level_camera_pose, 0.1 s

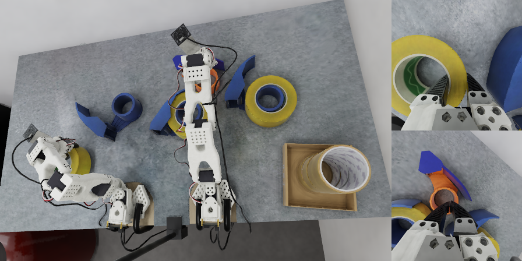R -86 601 343, -1 90 44, 84 -23 49, 0. L -488 648 132, -15 98 14, 57 -3 82, 24. Camera 700, -19 95 25, 98 19 0
R479650336499590544584477549000 L378662283485598514557497582024

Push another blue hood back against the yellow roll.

R491651339505588548590475536000 L377649287484597516561497579000
